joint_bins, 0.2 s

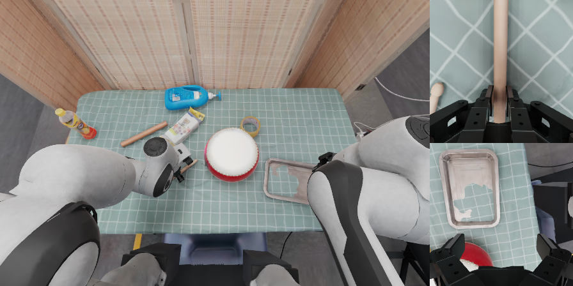R joints -5 -40 -4 -154 -2 112 46, 319 -301 308, -4 2 -100, -99 14 4, 85. L joints -9 14 -2 -155 1 168 -9, 393 175 24, 0 0 -100, -73 -68 0, 15. Camera 197 -22 876, 39 4 -92, 7 -100 -1

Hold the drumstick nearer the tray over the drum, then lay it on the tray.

126 128 127 128 127 128 130 255 129 120 127 127 127 121 129 1
